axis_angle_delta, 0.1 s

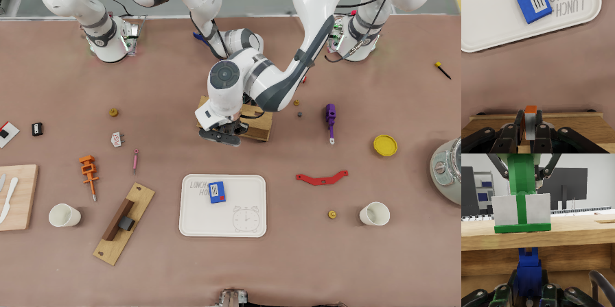R 358 13 45, 96 -23 -13, -23 -97 -1, 26. L 459 -9 144, -1 0 -100, -23 -97 0, 13. Camera 852 20 1050, -33 -2 -94, -1 100 -2

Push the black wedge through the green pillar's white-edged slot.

right position: 0.2 0.0 0.2; rotation: -0.10 0.44 0.89 1.0; gripper: 0.0
left position: 0.0 0.0 0.0; gripper: 0.0
